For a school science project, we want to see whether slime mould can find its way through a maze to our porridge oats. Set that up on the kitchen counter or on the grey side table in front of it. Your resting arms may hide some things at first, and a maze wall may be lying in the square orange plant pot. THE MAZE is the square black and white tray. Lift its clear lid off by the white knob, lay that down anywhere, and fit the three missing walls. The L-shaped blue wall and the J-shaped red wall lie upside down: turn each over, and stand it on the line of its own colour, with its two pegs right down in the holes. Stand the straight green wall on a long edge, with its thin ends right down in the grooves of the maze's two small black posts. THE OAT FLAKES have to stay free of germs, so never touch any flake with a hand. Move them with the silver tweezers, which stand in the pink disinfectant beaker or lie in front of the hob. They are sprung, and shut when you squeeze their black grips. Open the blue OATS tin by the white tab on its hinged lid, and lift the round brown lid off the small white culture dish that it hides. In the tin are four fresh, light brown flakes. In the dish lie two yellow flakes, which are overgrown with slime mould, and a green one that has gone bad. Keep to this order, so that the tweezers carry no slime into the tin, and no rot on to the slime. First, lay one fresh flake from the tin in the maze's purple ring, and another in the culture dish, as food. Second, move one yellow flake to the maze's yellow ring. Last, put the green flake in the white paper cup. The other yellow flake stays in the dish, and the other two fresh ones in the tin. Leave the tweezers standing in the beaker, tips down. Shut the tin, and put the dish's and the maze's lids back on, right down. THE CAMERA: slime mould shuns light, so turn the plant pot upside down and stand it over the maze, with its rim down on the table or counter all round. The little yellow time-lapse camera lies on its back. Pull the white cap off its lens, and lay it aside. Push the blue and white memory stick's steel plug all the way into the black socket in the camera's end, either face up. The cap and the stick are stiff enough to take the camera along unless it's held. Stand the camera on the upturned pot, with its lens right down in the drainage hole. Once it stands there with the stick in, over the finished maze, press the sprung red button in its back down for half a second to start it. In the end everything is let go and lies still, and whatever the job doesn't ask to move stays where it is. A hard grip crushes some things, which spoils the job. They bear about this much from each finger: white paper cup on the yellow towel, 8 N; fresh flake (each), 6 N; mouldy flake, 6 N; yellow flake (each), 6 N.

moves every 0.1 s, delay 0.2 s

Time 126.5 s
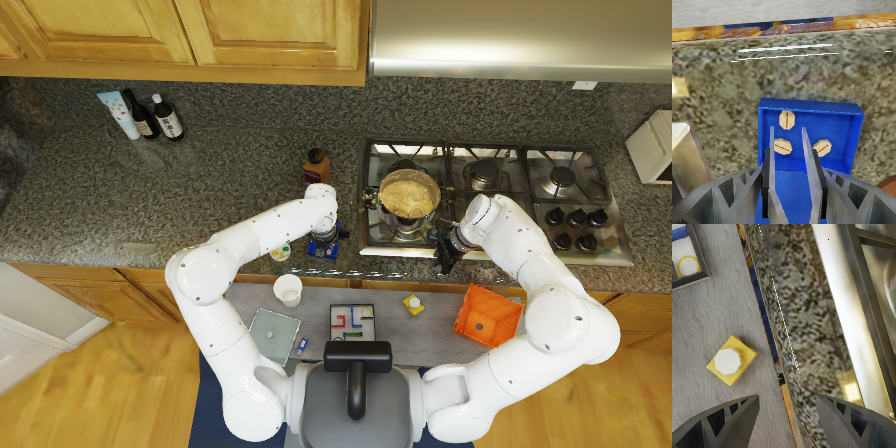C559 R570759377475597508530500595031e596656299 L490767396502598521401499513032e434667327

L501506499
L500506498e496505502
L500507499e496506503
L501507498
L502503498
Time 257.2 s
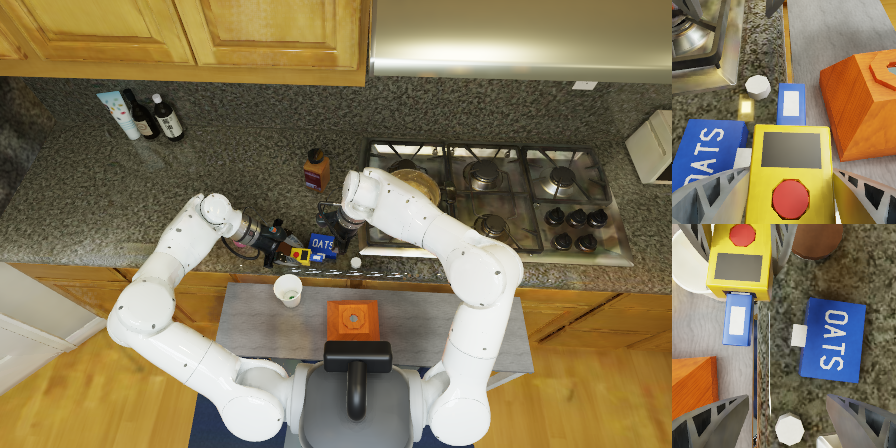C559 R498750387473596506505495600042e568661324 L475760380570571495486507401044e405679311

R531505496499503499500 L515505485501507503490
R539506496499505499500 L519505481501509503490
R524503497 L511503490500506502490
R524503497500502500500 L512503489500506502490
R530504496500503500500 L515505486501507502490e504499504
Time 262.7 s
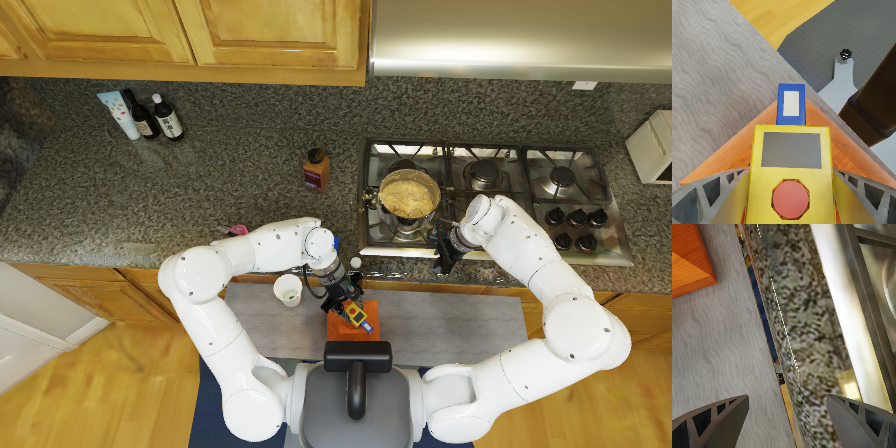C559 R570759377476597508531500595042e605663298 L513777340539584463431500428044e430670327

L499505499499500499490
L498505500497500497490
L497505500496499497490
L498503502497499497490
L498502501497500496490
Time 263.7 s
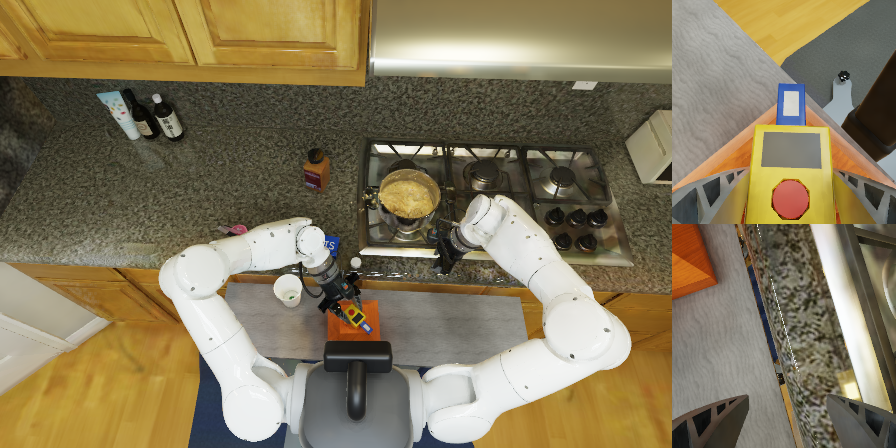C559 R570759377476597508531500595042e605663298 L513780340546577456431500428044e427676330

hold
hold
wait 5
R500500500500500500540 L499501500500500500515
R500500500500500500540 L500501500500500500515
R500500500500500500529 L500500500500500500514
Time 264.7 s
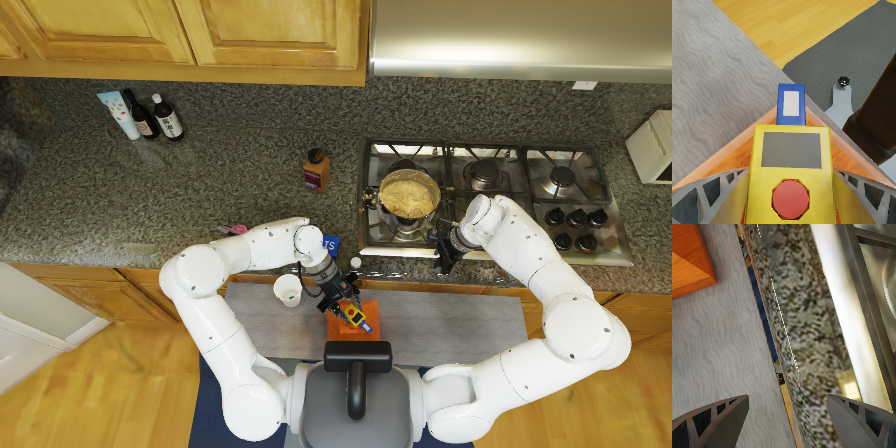C559 R570759377476597508531500595049e605663298 L513781340547576455431500427044e427678331

R500500500500500500510
hold
hold
hold
hold
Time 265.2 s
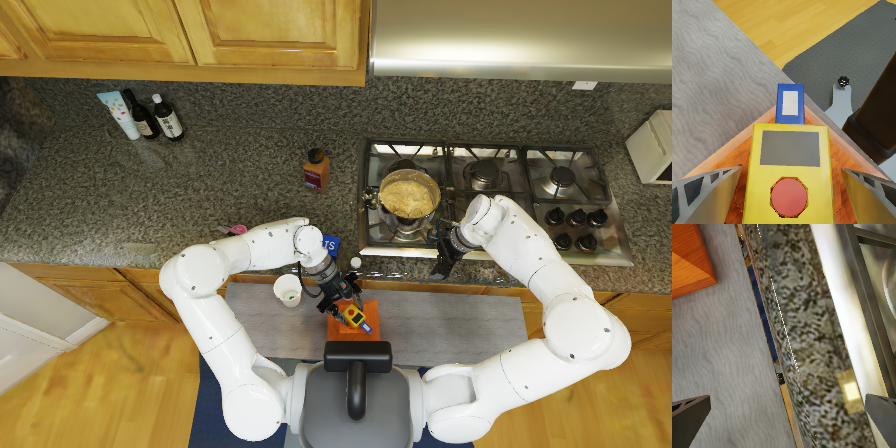C559 R570759377476597508531500595084e605663298 L512781340547576455431500427058e427677331

L500493500
L500488500
L500487501
L500492500
L500493500
L500493500
L500492501
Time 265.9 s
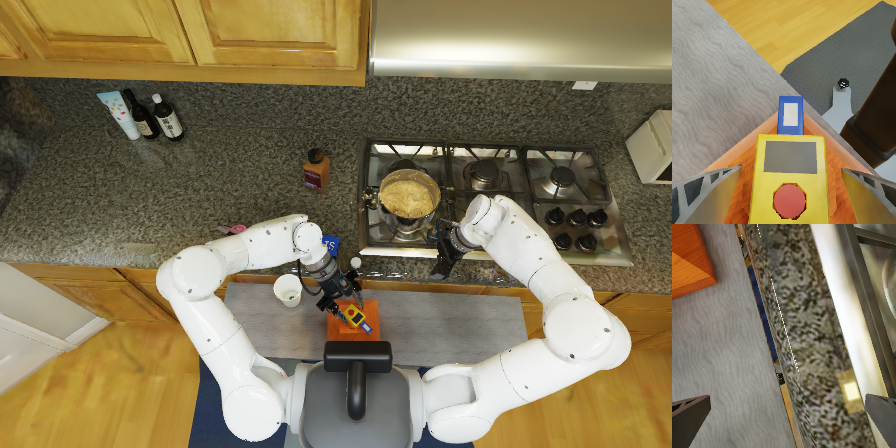C559 R570759377476597508531500595084e605663298 L512777340547576455431500427058e426676329

L499492501
L500492501
L500493501
L500496501
hold
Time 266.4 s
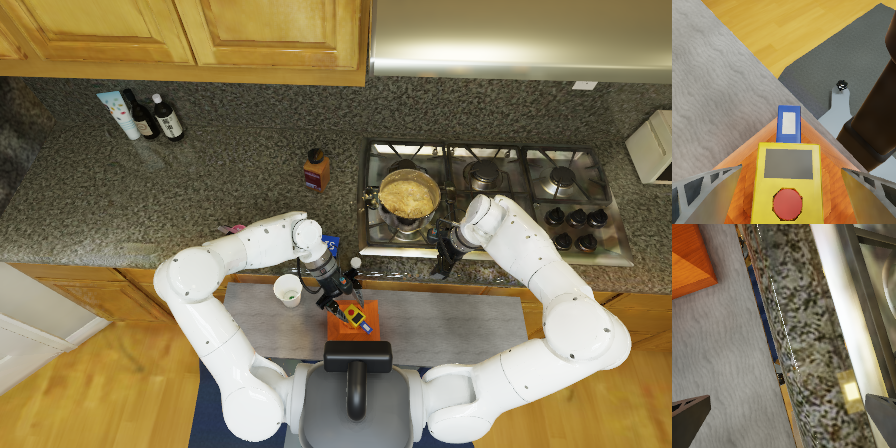C559 R570759377476597508531500595084e605663298 L512773340547576455431500427058e426675328

hold
hold
L498501502506500506460
L497501503510500511460
L497500501512502512461
L497501502512501513481
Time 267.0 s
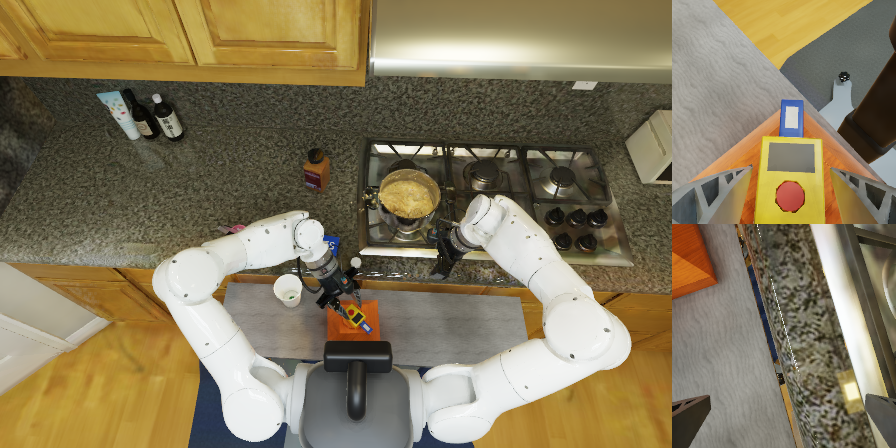C559 R570759377476597508531500595084e605663298 L512773341542582461432500427025e428671326

L497502502512501513495
L497502502513501513500
L496501502513501513500
L497501502512502513500e521484491
L497501502512501513500e523486492
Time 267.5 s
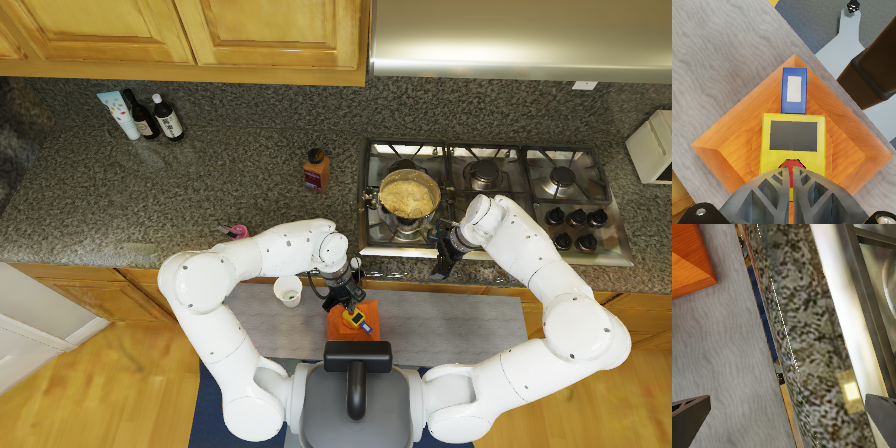C559 R570759377476597508531500595084e605663298 L510773343523595479432500427002e436660320

L498501502512501513500
L499504500507501508500
L500507499502501502500
L499508499
L499506499
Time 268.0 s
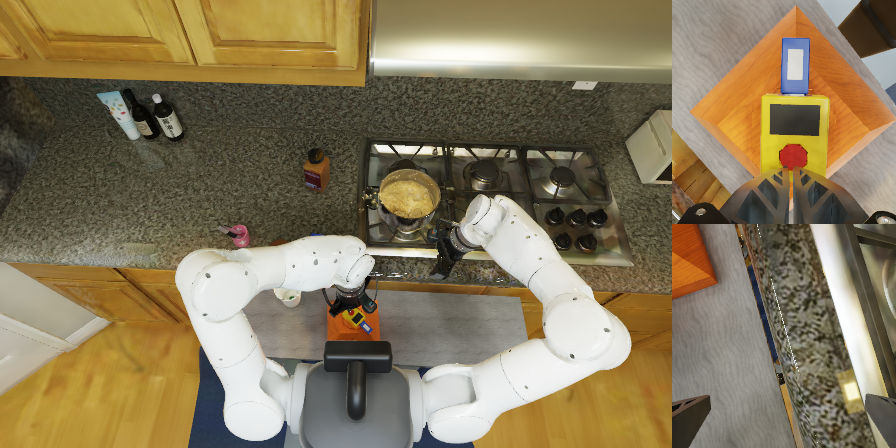C559 R570759377476597508531500595084e605663298 L509775344506600496431501427002e446654317

L499503499
L499502500
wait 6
L500502499
L500505499
L500506499
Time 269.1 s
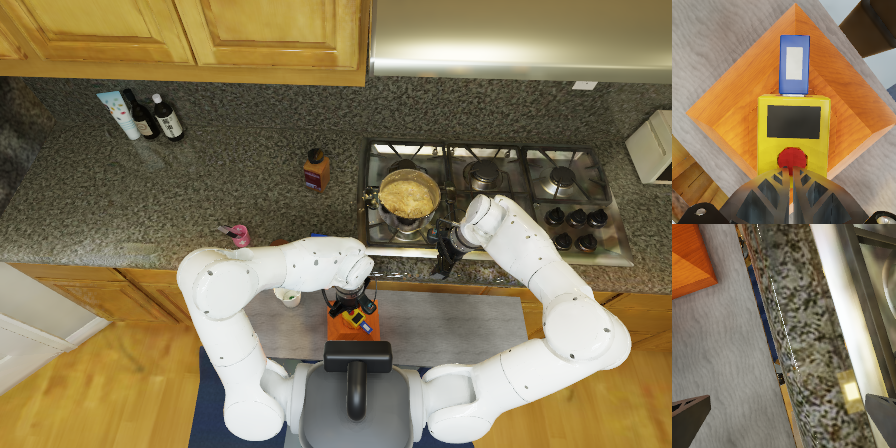C559 R570759377476597508531500595084e605663298 L509776344505600495431500427002e447655317

L500505500
L500503500
L499501500
L499499500
L499496500
L499495500
L500497500
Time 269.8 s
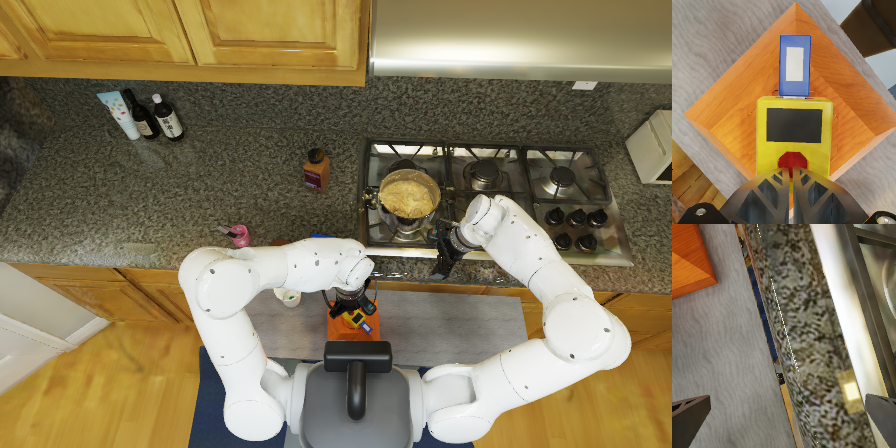C559 R570759377476597508531500595084e605663298 L509777344505600495431500427002e447655318

hold
L501500500
hold
L501501500
L500500500
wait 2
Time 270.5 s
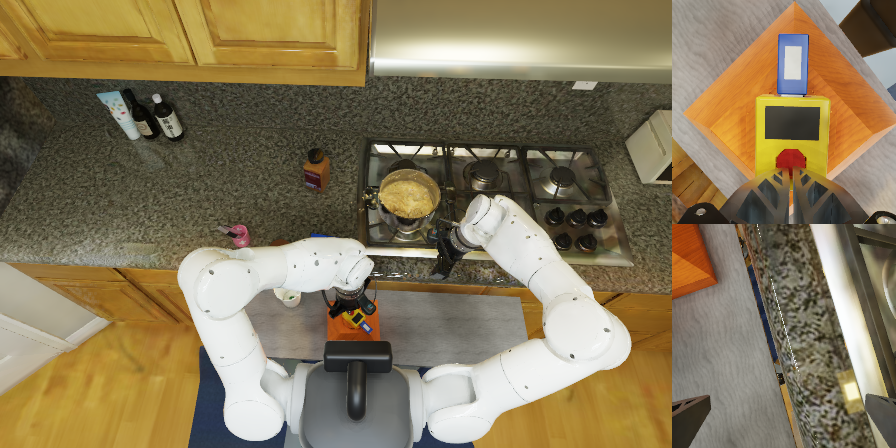C559 R570759377476597508531500595084e605663298 L509777344505600495431500427002e446654317

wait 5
L497478495500500500540
L493456490500500501540
L487452481501501500540
L479458472501501499540e460495462
L485477480501500499537e471500477
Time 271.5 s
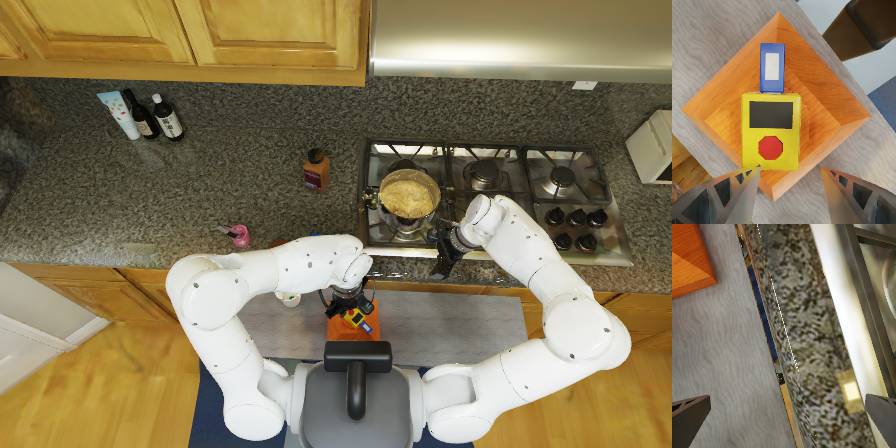C559 R570759377476597508531500595084e605663298 L505766340504600494431499427041e443652312

L497493495501500499521
L500500500500500500506
hold
hold
hold
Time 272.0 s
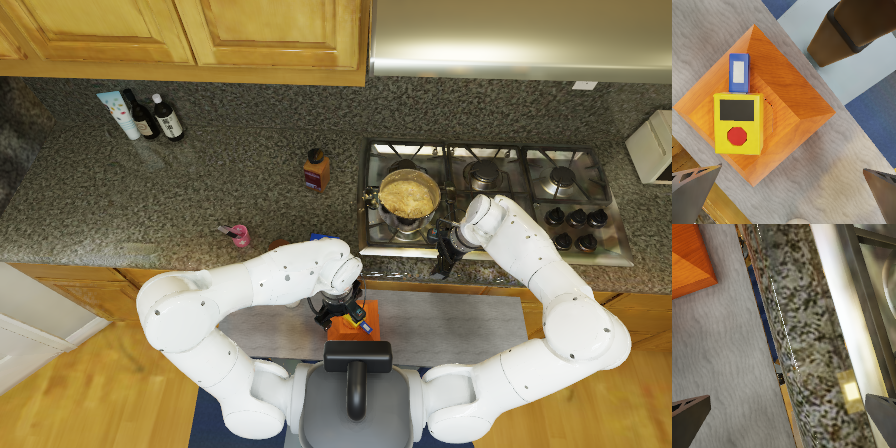C559 R570759377476597508531500595084e605663298 L501758334505600495431500427083e433651303

hold
hold
hold
hold
hold
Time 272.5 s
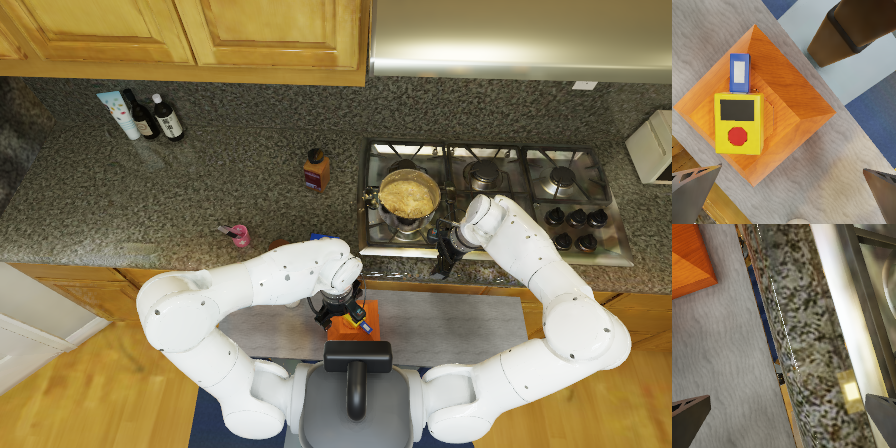C559 R570759377476597508531500595084e605663298 L501758334505600495431500427083e433651303

hold
hold
hold
hold
hold
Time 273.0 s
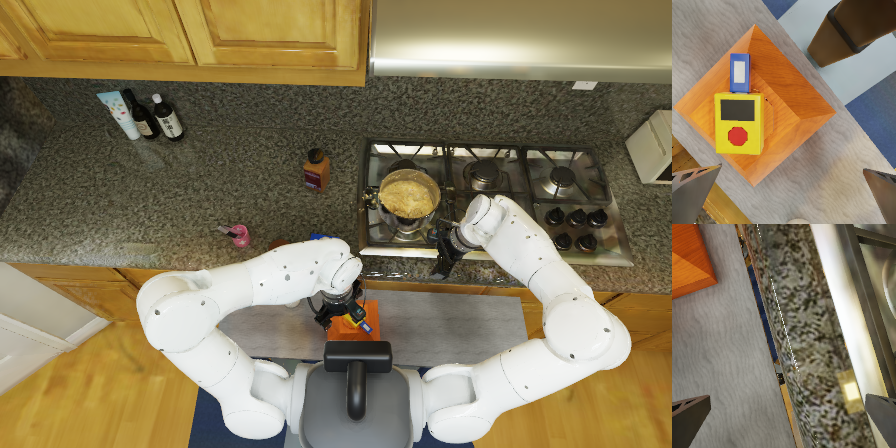C559 R570759377476597508531500595084e605663298 L501758334505600495431500427083e433651303

done
